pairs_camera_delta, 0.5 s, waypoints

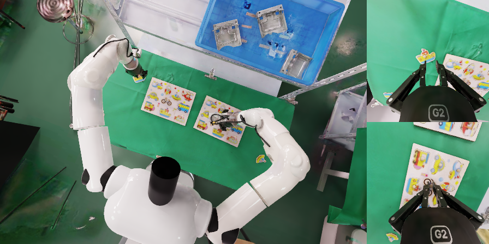R 198 -8 1186, -22 2 98, 12 -99 5, 11. L -250 -264 1212, 0 6 100, 99 11 -1, 30. Camera 1233, -1 -10 -100

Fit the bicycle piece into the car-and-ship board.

R: position x=+13 y=-7 z=+13 rotation rx=-1.0 ry=-0.6 rz=+14.1 grip=-11 | L: position x=-18 y=-8 z=+5 rotation rx=-0.1 ry=+0.1 rz=-3.3 grip=+1
